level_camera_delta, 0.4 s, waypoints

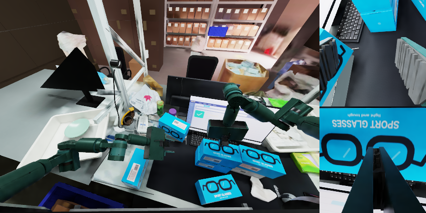R 327 558 282, 16 98 -7, -96 17 22, 0. L 64 589 281, 75 64 17, -8 34 -94, 51. Base. Camera 810, 0 70 72, 100 0 0

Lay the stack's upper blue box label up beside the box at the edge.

R556517492502497492500 L530484521512510507499 B500500497
